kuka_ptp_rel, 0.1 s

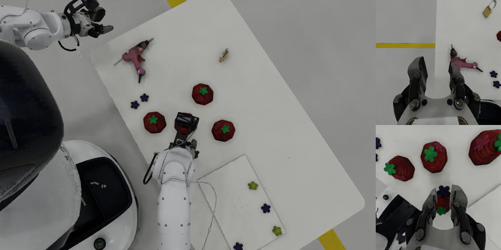R joints -43 -56 28 -105 -49 18 67, 374 -55 75, 31 28 -91, 66 -75 0, 30. L joints 127 -30 -104 -117 29 15 -6, 356 434 152, 82 2 -58, 2 -100 0, 55. Camera 306 -177 1107, 10 17 -98, 86 -52 0

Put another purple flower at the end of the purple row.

R: PTP_REL {A1 0.86, A2 -2.49, A3 -0.96, A4 1.48, A5 -0.80, A6 0.54, A7 0.93}
R: GRIP(17.7)
L: GRIP(55.6)
